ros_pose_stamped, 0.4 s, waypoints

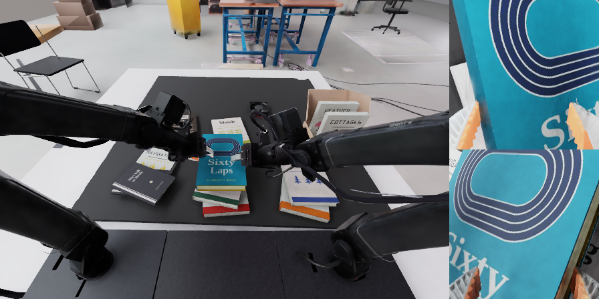R 263 -60 113, 44 63 -64, 37 -77 -52, 52. L 276 54 114, 35 -55 -76, -20 -83 52, 51. Camera -132 -9 539, 72 0 -70, 0 -100 0
right_pose: {position: {x: 0.2632, y: -0.0603, z: 0.1125}, orientation: {x: -0.898, y: -0.103, z: -0.283, w: 0.320}}
right_gripper: {position: 0.0524}
left_pose: {position: {x: 0.2762, y: 0.0542, z: 0.1135}, orientation: {x: 0.936, y: -0.046, z: 0.201, w: 0.286}}
left_gripper: {position: 0.0511}

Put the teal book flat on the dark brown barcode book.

right_pose: {position: {x: 0.2646, y: -0.0407, z: 0.1482}, orientation: {x: -0.871, y: -0.132, z: -0.302, w: 0.364}}
right_gripper: {position: 0.0521}
left_pose: {position: {x: 0.2755, y: 0.0357, z: 0.1495}, orientation: {x: 0.913, y: -0.080, z: 0.211, w: 0.339}}
left_gripper: {position: 0.0499}
